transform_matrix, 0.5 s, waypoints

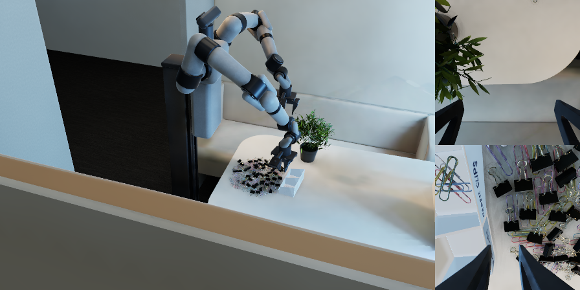R 405 -45 64, 0 0 -100, -97 22 0, 26. L 341 192 224, -2 2 -100, -100 -3 2, 89. Base. Camera 642 -1595 1248, -27 78 -56, 94 33 0
right matrix: -0.225 -0.974 0.000 0.405 -0.974 0.225 -0.003 -0.045 0.003 -0.001 -1.000 0.064; gripper: 0.026
left matrix: 0.026 -0.999 -0.021 0.341 -0.999 -0.026 0.024 0.192 -0.024 0.021 -0.999 0.224; gripper: 0.089
base: 0.000 0.000 0.000

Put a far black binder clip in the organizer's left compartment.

right matrix: -0.158 -0.987 0.002 0.400 -0.987 0.158 -0.005 -0.038 0.005 -0.003 -1.000 0.044; gripper: 0.027
left matrix: 0.026 -0.999 -0.022 0.341 -0.999 -0.026 0.024 0.192 -0.024 0.021 -0.999 0.224
base: -0.001 0.000 0.001
